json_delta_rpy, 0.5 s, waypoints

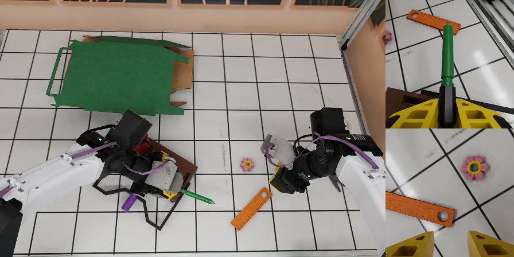R 243 -251 102, 12 38 -92, 85 -52 -11, 28. L 217 -2 99, -23 -73 -64, -93 36 -7, 14. Camera 1 -4 859, 44 -5 -90, -3 -100 5

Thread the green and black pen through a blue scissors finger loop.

{"right": {"position": {"x": 21.0, "y": -82.1, "z": -19.1}, "rotation": {"roll": -21.1, "pitch": 13.1, "yaw": -11.6}}, "left": {"position": {"x": 17.2, "y": 52.5, "z": 52.6}, "rotation": {"roll": 2.3, "pitch": -1.9, "yaw": -9.9}, "grip": 0.00}}
